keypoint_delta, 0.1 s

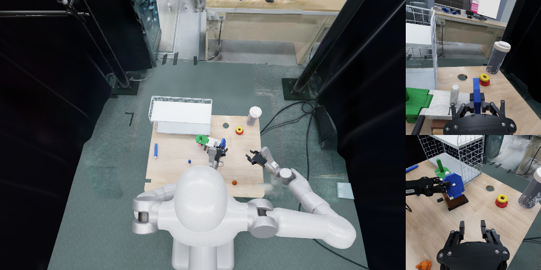R 284 1227 378, -60 47 65, 74 0 68, 33. L 113 1256 442, 37 24 90, 92 -25 -31, 12. Camera 1415, -1 92 38, 100 1 0

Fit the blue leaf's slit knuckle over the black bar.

R500500500497501496503501503 L489503503494501502517499494
